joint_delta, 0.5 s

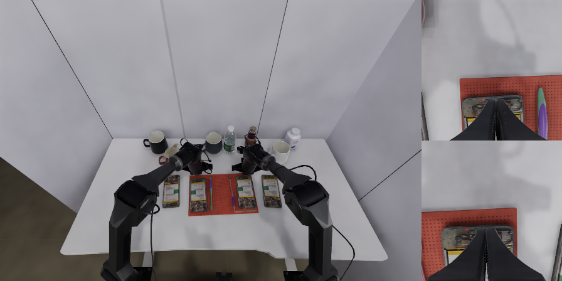R joints 23 119 -91 -7 55 26, 423 -132 38, 18 0 -98, 1 -100 1, 0. L joints -31 118 -94 7 58 -37, 409 95 61, 22 -2 -98, 2 -100 2, 0. Camera -87 7 853, 66 3 -75, 2 -100 -2

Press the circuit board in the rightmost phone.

R400439551525480389500
